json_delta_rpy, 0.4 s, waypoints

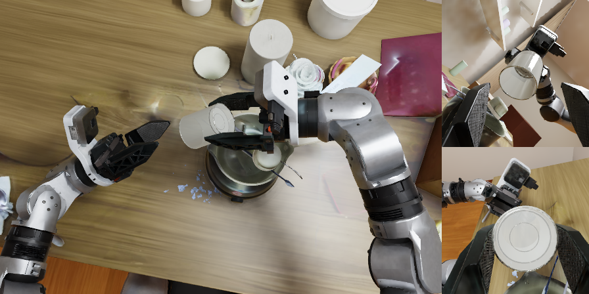R 307 43 221, -14 95 -28, 97 8 -24, 47. L 284 121 188, 47 -75 46, -68 2 73, 62. Camera 155 35 705, 24 -1 -97, 19 -98 6

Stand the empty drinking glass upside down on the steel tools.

{"right": {"position": {"x": 11.2, "y": -13.5, "z": -11.0}, "rotation": {"roll": -14.8, "pitch": -2.7, "yaw": 0.1}, "grip": 0.01}, "left": {"position": {"x": 10.2, "y": 7.5, "z": 7.9}, "rotation": {"roll": 14.6, "pitch": -2.6, "yaw": -1.1}, "grip": 0.76}}
